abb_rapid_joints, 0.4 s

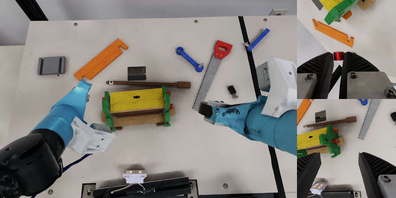R joints 15 54 -53 9 62 23, 224 -183 211, 47 28 -84, -6 -94 -35, 60. L joints -54 75 -48 43 52 49, 280 128 150, 65 2 -76, -63 57 -53, 16. Camera 105 -31 619, 34 -1 -94, -3 -100 0
T_ROB_R: MoveAbsJ [14.9,54.0,-53.3,9.1,61.9,22.9], vmax, fine, tool0;
T_ROB_R: g_MoveTo 59.9;
T_ROB_L: MoveAbsJ [-54.4,74.8,-48.4,42.7,51.9,49.0], vmax, fine, tool0;
T_ROB_L: g_MoveTo 16.0;

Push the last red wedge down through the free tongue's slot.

T_ROB_R: MoveAbsJ [15.7,54.3,-53.1,7.6,61.7,23.7], vmax, fine, tool0;
T_ROB_R: g_MoveTo 60.2;
T_ROB_L: MoveAbsJ [-43.9,78.1,-53.6,21.9,56.2,59.5], vmax, fine, tool0;
T_ROB_L: g_MoveTo 0.0;
